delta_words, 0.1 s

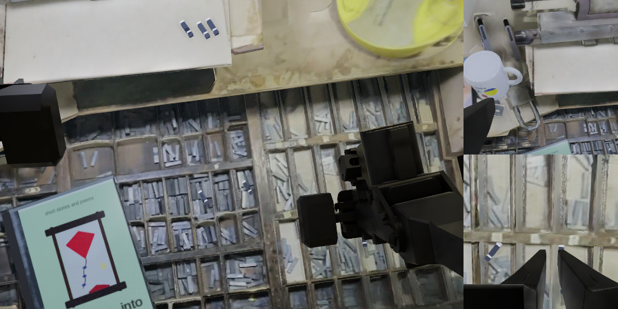R 169 856 227, -10 94 33, 99 6 15, 8. L -225 521 240, -2 65 76, 100 -2 4, 86. Camera 797, 0 94 33, 100 0 0

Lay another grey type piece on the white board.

R right 16 down 18 near 25 tipnear 1 cw 2 open 2 L tipaway 0
